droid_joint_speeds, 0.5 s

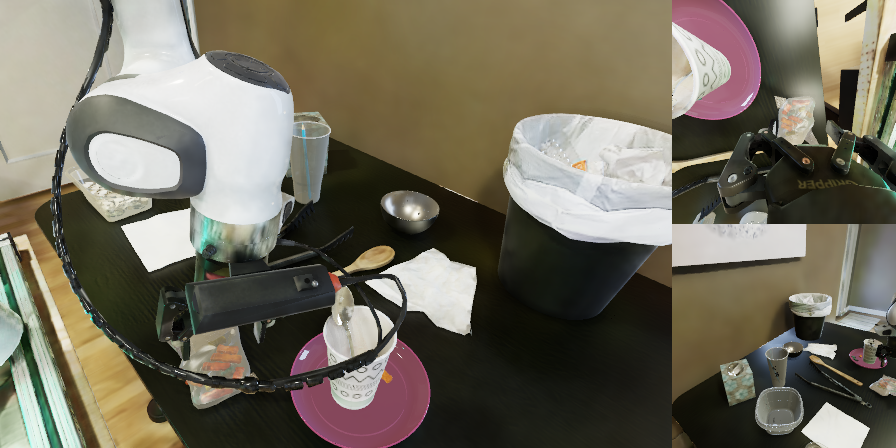R joints -25 12 -4 -165 9 168 -114, 252 -147 74, -13 10 -99, -96 23 15, 88. Camera 119 -489 498, 56 61 -56, 76 -65 5

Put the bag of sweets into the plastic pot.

[0.02, 0.00, -0.01, 0.00, 0.01, 0.00, -0.01, 0.00]
